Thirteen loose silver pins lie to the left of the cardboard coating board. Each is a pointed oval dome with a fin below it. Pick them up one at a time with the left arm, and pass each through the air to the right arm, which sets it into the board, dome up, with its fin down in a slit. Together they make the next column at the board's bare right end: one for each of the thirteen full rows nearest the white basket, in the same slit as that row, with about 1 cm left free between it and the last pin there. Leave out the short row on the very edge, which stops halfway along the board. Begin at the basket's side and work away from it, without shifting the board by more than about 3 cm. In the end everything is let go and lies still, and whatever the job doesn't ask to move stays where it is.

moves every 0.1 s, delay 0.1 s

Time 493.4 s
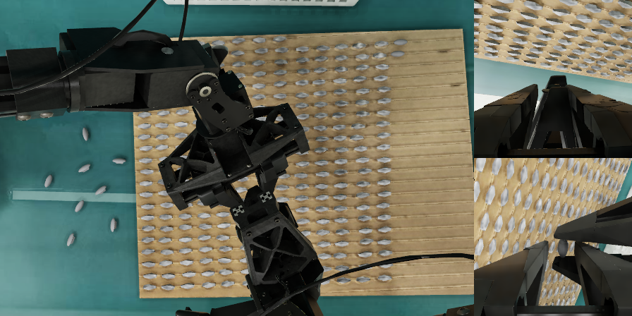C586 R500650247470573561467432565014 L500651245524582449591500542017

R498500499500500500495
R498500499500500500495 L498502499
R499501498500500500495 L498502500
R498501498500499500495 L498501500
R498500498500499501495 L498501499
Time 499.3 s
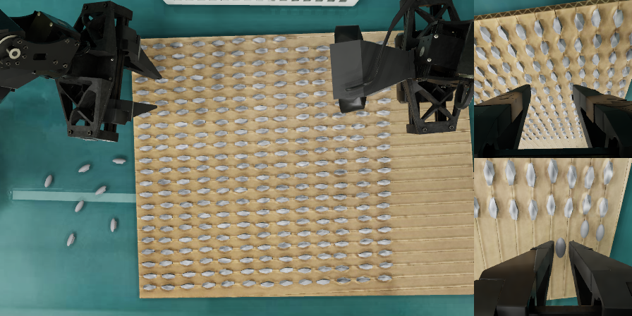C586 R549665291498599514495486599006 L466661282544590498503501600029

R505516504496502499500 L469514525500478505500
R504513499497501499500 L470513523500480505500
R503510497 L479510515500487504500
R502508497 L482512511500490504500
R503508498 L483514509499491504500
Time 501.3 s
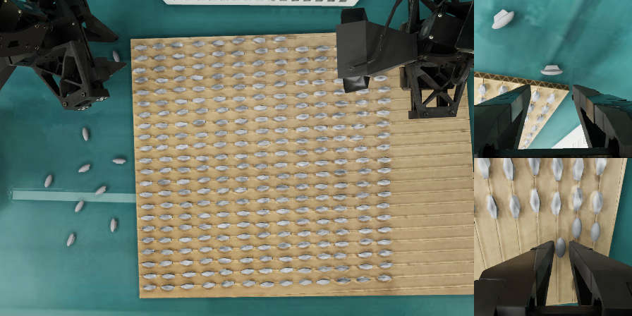C586 R551668292499599511496489599006 L453669294537592513466500594029

R496499500 L497504498
R496499500 L497504498
R496498500 L496504499
R496499500 L497504499
R496499500 L497504499
R496499500 L497504498
R496499500 L497504498
R496498500 L497504498
R496499500 L498504499
R496499500 L497504498
R496498500 L497504498
R496499500 L497504498
R495499500 L497504498
R496498500 L497504498
R496499500 L497504498
R496499500 L497504498
R496499499 L497504498
R496498500 L498503498
R495499500 L497504498
R495499500 L497504498
R496498500 L497504499
R497501500 L497506499
R498504499 L497508498498500503500
R497506499499499501500 L496511497498500503500
R498507498 L496512497498500504500
R499507497 L497509498498501503500
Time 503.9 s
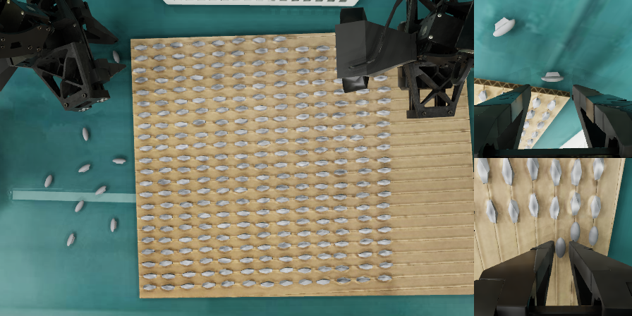C586 R550668292497599512496488599006 L453671294535593513466500594029

R500507497 L498510498
R501508498498501498500 L499510499
R501507498 L499508500
R501506498 L498508499
R499504499 L498507499
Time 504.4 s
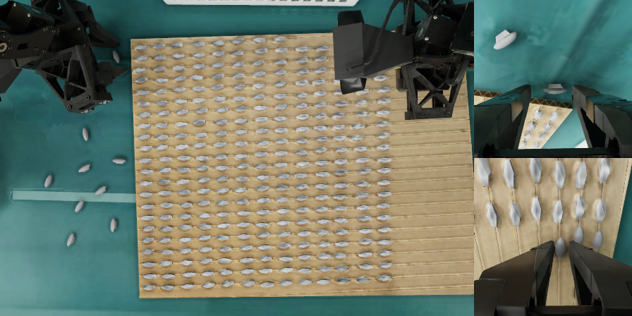C586 R550670292498599511496489599006 L453673294534593511467501594029

R499504499 L498506499
R499503499 L497507498
R499502499 L497506498
R499501499500500500500 L496507498
R498501499 L496506498
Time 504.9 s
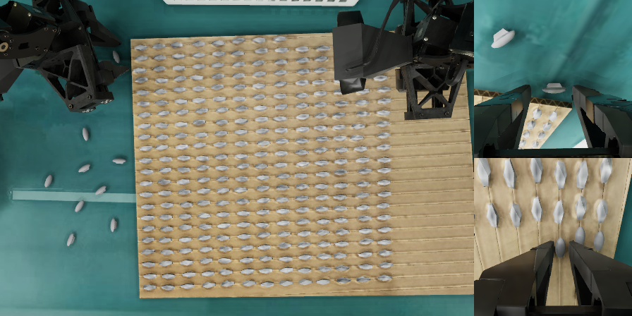C586 R550670292498599511496489599006 L453673294535593512466501594029

R499501499 L496506498
L496506498499500503500
L496507498498500503500
R499501499 L496507498
R499501498 L496507497
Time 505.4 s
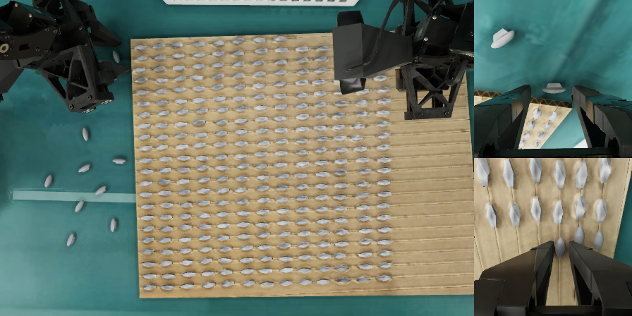C586 R550670292498599511496489599006 L453673294535593512466500594029

L496506498
L496506498
L496506498
L496506498
L496506498499500502495
L496506498499500502495
L496506498498500502494
R499502499 L496506497498500502494
R500503499 L496506497498500502494
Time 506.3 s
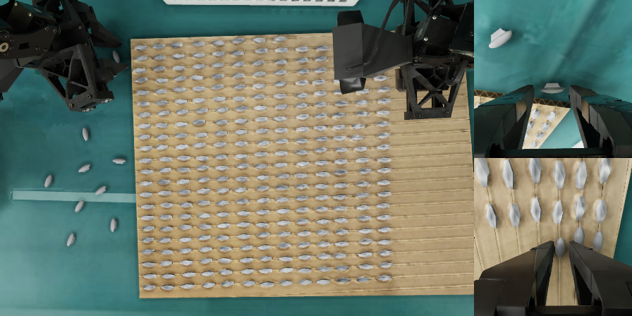C586 R550670292498599511496489599006 L453673295535593512466500594021

R500504500 L496506497498501502494
R501504500 L497506497498501502494
R501503499 L497506497498500502494
R501502499 L497506496498500502495
R502501500 L497506497499500502495
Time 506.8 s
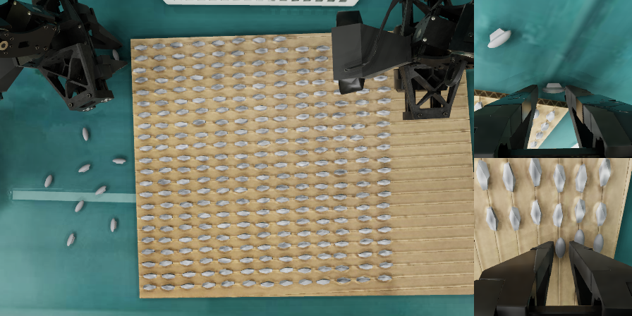C586 R550671292498599511496489599006 L453673294535593512466500594017

L497506497499500502507
L497506497
R501502499 L496506496498501502500
L496506497498501502500
R501502499 L496506497
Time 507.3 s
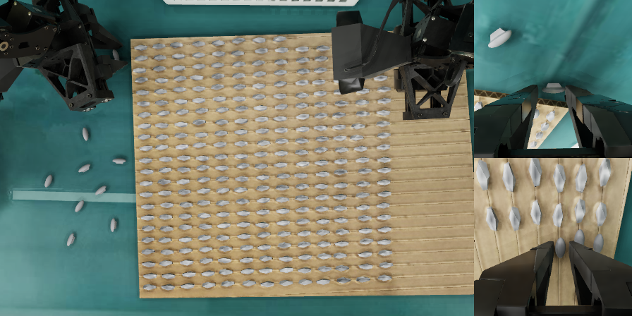C586 R550671292498599511496489599006 L453673294535593512466500594017

R501502499 L497506496
L497506496
L496506497
L496506497
L496506497
L497506497
R502501499 L496507496498501503500
L496507497498500503500
L497505497
L496506497
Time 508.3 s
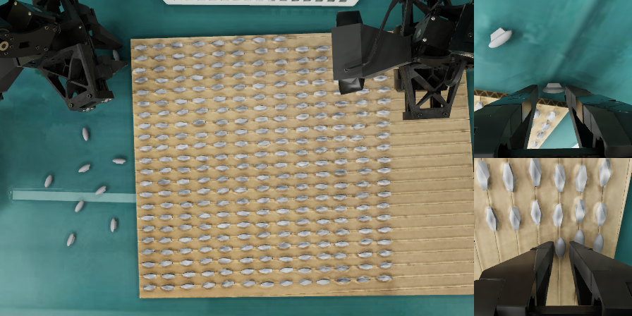C586 R550671292498599511496489599006 L453673294535593512466500594017

L496506497
L496506497
L496507496
R500498500 L496506497
R499496501500500501500 L496506496
R498495501 L497506497
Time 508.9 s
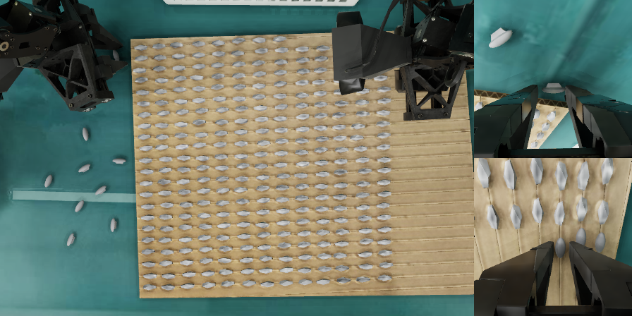C586 R550671292499599510496490599006 L453673294535593512466500594017

R497495501 L496506497
R498495502 L496506497
R497495501 L496506498
R498498502500500501500 L497506498
R500501502500500500500 L497505497
R501502501 L497506497
R501502501 L497506497
L497506497
R500500502 L496506497
L497506497
L497506497
L497506497
L496507497
L496506498
L496506498
L497506497
L497506497
L497506497
L497507497
L497506497
L497506497
R499500501500501500514 L497506497
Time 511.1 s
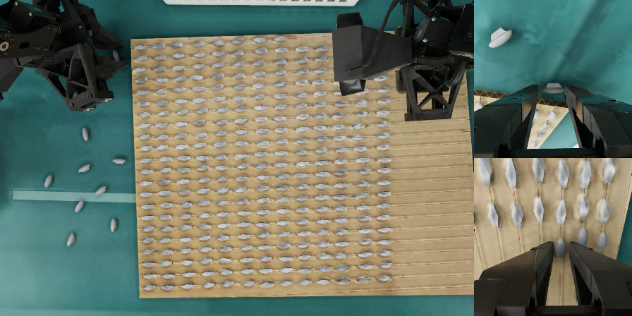C586 R550671292499599510495490599006 L453673294534593512466500594017

R499499502 L496506498
L496506498
R499500499500501500494 L496506497
R499501499500501500494 L497506497
R500501500500501500494 L497506497
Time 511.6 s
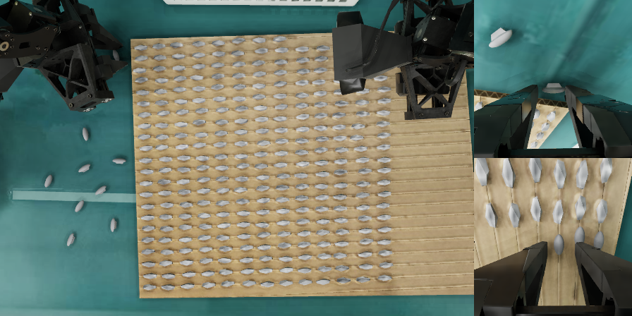C586 R550671292499599511495489599014 L453673294534593512466500594017

L496507496
L497506497
L497506497
L496506498
L496506498
R499500502 L497506497
R499500502 L497506497
R497493503501500502500 L500498499500500500500
R495487504 L503491502501500499500
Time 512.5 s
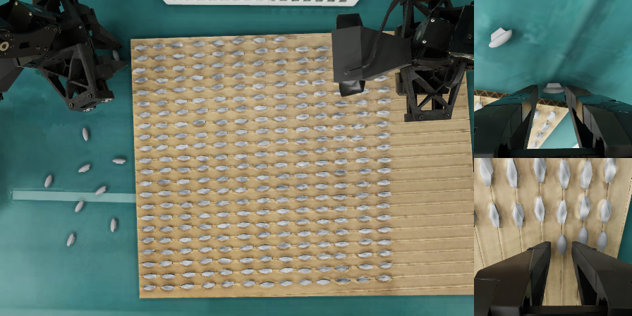C586 R550671291499599510495490599010 L453673294534593512466500594017

R494479501502500502500 L505483500501502499500
R490470499503499503500 L507476499501504499500
R482469491506498504500 L511477494501508499500
R478472486508497505500 L515481490501512498500
R473478479509494504505 L521488485500516498500
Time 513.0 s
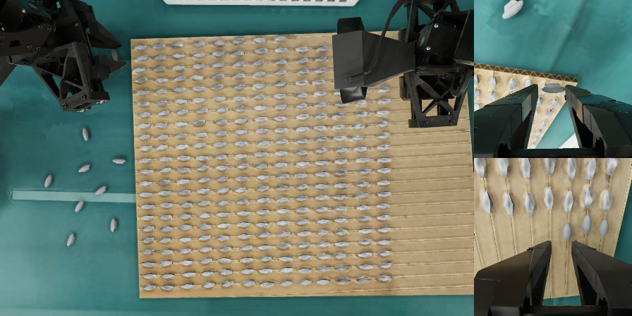C586 R550665288501599513494487599010 L455667292536593510472500596017

R470482474510493504505 L524493482500519499500
R476485483508495504500 L517497487500513499500
R475486482508495504500 L518498486500513499500
R472484481510496505500 L520497484500516499500
R476487483508496504500 L518496488500513499500
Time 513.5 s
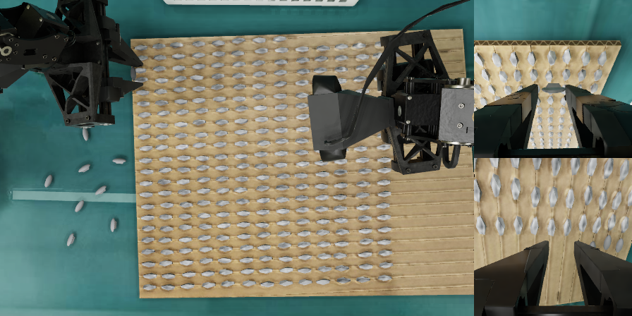C586 R541661277497597526487474596014 L463663284539592501498500600017

R474487480508495504500 L519497485499515499500
R470484479509495505500 L522496484499518498500
R475486483507496504500 L518497487500514499500
R472486480508494505500 L520496485500514498500
R468485480509495506500 L523495482500517498500
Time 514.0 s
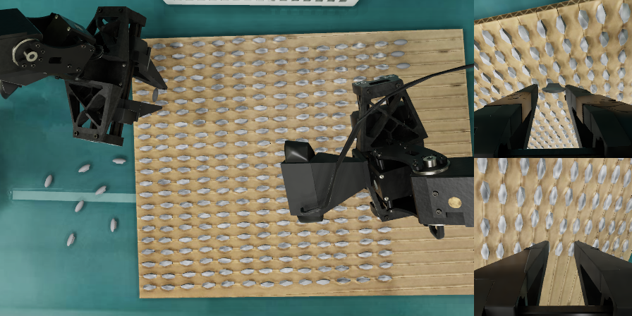C586 R534658268493593535480465591014 L470662277540591492519500598017

R474486483507496505500 L518496487499513499500
R472485482507495505500 L519496486499514499500
R468483481509495506500 L522495483499518498500
R462481477510494507500 L527493479500521498500
R460480474511493507500 L528492476499522498500
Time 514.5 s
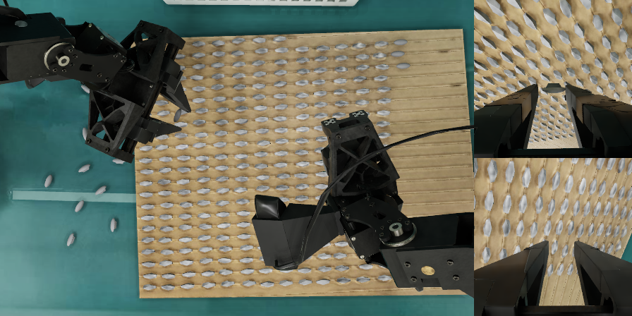C586 R524655260487588545475453585014 L478660270539590481543500590017

R460479476511493507500 L528493476499523498500
R460479478511494508500 L528493477499523497500
R461480480510494508500 L527493478499522498500
R461479480510494508500 L527492478499521498500
R472481488506497507500 L519494485499514498500
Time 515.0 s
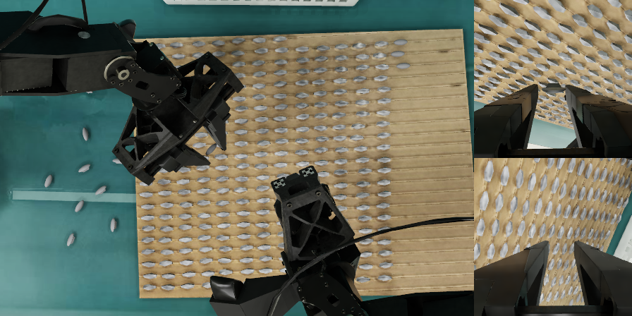C586 R508650249476578558469437571014 L489657258531589466574500567017

R476484491504498507500 L518495487499513499500
R477485494504498506500 L519494487499514498500
R479486494504498506500 L518494487499514498500
R482488497502498506500 L515495489500512499500
R484490501501499506500 L514494490500510499500
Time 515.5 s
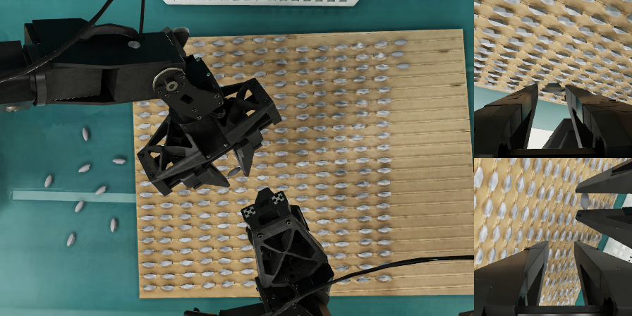C586 R503649246472574562468432567014 L495655252526588460585500553017

R485490504501500505500 L512495493500508499500
R486489505500501505500 L510496495500506498500
R490490506500501505500 L509496497500505498500
R493493507500501504500 L508496497500505498500
R494493508500501503500 L507496497500504498500
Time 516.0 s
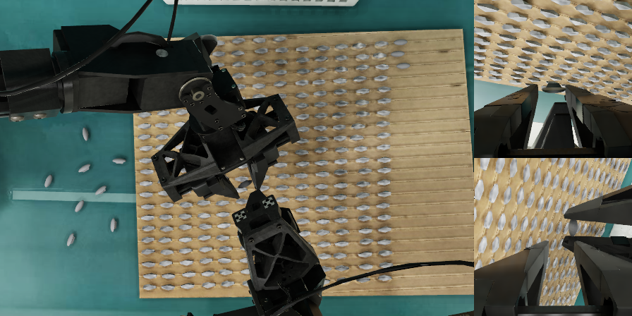C586 R500650246470573562468431565014 L498654249521588457590500544017

R495492508500502503500 L506497499
R495491507500501503500 L505497500
R495492506500501503500 L502498501500500500500
R496491504 L500501500
R496491505
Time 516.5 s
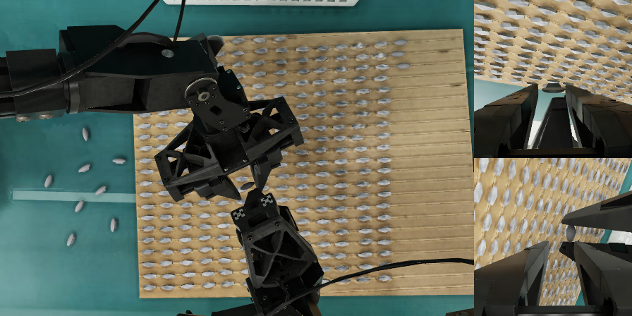C586 R500651246470573562468431565014 L498654248521587456591500542017

R496491505
R496491505
R495490505500501503500
R495491504
R495492504
R495492504
R495490504500501503500
R495490504500501503500
R495490504500500503500
R495490504500501503500
R495490504500501503500
R495490504500501503500
R495490504500501503500
R495490504500500503500
R495490504500501503500
R495490504500500503500
R495490504500501503500
R495490504500501503500
R495490504500501503500
R494490504500500503500
R495490504500501503500
R495490504500501503500
R495490504500501504500
R495490504500500503500
R495489504501501504500 L501498499
R495488504502501504500 L501498499499500499500
R495487505502501505500 L503496497498500498500
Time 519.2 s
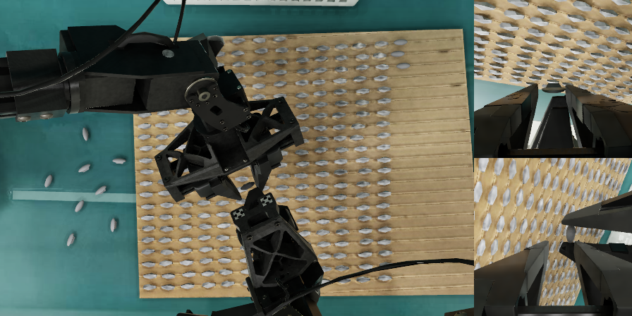C586 R500651246470572563468431564014 L498654248521587456591500542017

R494487505502501505500 L504495495497499498500
R495489504501500504500 L503495493496499498500
R496490502500500503500 L504494493495500497500
R496490502 L503495494496500498500
R496490502 L502496494497500499500
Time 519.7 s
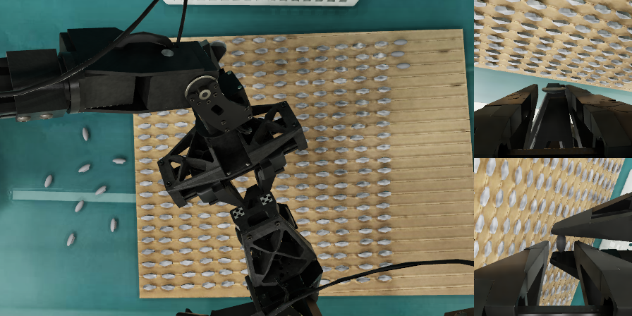C586 R500650247470571564469429563014 L500652246524584451590499543017

R496490502 L502496495497500499500
R496490502 L501497497
R496490502500500503500 L501497498
R496490502500500503500 L501498499
R496490502500500503500
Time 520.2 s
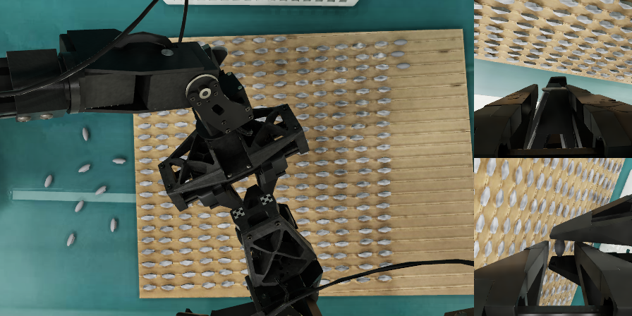C586 R500650247470570564469429563014 L500652244524582449591500542017

R496490502500500503500
R496490502
R496490503
R496489502500500503500
R496490502500500503500
R496490503
R496490503
R496490503500501503500
R496491503
R496490503500500503500
R496490503500500503500
R496490504
R496491503
R496490503500501503500
R497491502
R496490503500500503500
R495490502500500503500
R496491502
R496491503
R496491503500501503500
R496491503
R496491503500501503500
R496491503499500503500
R496492502499500503495
R496491503499500503495
R496491503500501503495
R496491502499501503495
R497492502499501502495
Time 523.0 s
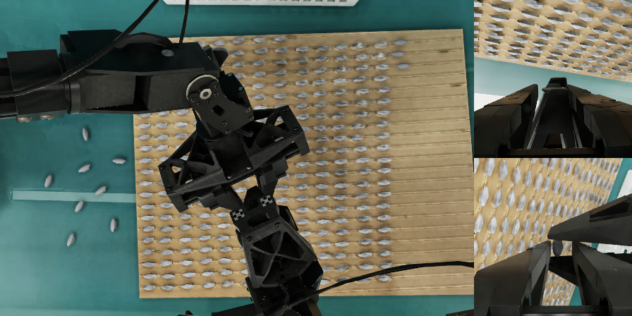C586 R500650247469570564469429563010 L500651244524582449591500542017

R496492502500500503495
R496491502500500503495
R495491503500500503495
R496491503500500503495
R496492503500500503507
R496491503
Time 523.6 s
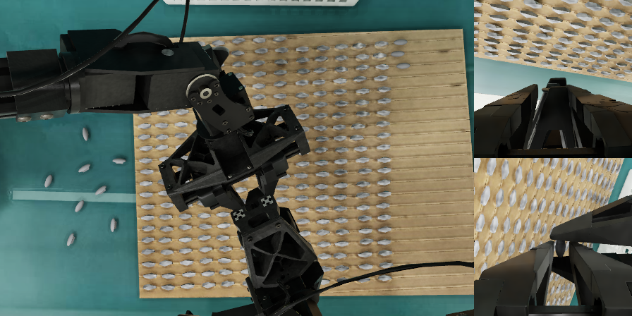C586 R500650247469570564469429563006 L500651244524582449591499542017

R496491503
R496491503
R496491503
R496491503
R496491503
R496491503
R496492502
R497493502
R497492503
R497493502
R497493502
R497492503
R497492502
R496493503
R497492503 L500501500500499500514
R497492502 L500501500500499500512
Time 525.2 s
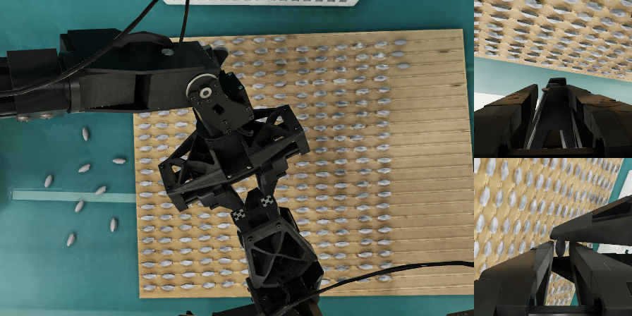C586 R499650247469570564469429563006 L500651244524582448591500542019

R497493502 L500501501501500500507
R500497501 L498502501
R500498500 L497501501
R500498500 L498501501
R502494495498501500500 L499496504
R503490489497501501500 L499492507501500499500
